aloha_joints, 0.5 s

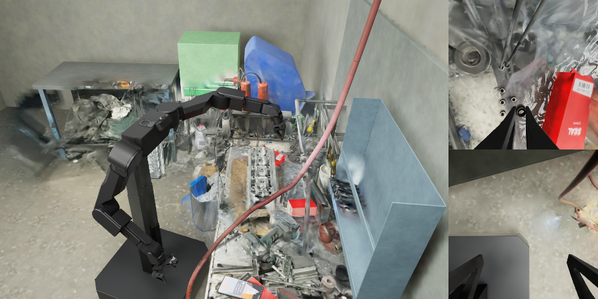R joints 23 8 -3 -79 -7 4 30, 313 -271 -328, 44 0 -90, 0 -100 0, 99. L joints 90 -58 -101 45 105 -14 -62, 679 536 130, 37 -14 -92, 0 -99 16, 11. Torso joints 12. Base. Camera 981 -1189 1214, -30 77 -56, 93 36 0
[1.562, -1.004, -1.759, 0.793, 1.833, -0.237, -1.078, 0.11, 0.395, 0.144, -0.046, -1.375, -0.130, 0.070, 0.532, 0.99, 0.012, 0.000, 0.000, 0.000]

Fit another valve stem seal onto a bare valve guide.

[1.713, -1.189, -1.707, 1.462, 1.816, 0.408, -1.120, 0.06, 0.395, 0.144, -0.046, -1.375, -0.130, 0.070, 0.532, 0.99, 0.012, 0.000, 0.000, 0.000]
